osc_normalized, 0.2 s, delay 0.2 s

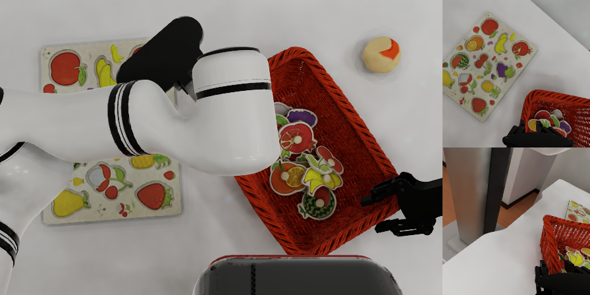R 174 -174 81, -19 72 -67, 80 51 31, 38. L 280 48 144, 7 2 -100, 63 -77 3, 24. Camera 139 39 851, 17 2 -99, 1 -100 -2

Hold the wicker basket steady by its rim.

[-0.001, 0.001, -0.007, 0.000, 0.000, 0.000, 0.09, 0.000, -0.045, -0.015, -0.023, -0.024, 0.225, 0.25]
